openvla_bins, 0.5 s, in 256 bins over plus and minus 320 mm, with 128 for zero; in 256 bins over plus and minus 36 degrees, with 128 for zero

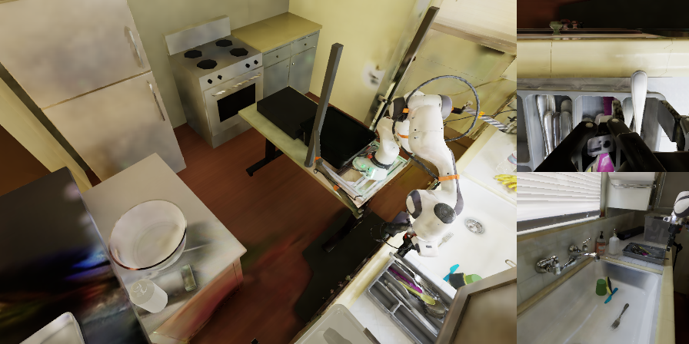R 619 354 1064, 0 64 77, 76 -50 42, 40. Camera 1348, 0 -62 -78

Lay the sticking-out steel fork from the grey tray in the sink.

128 130 132 128 128 128 116
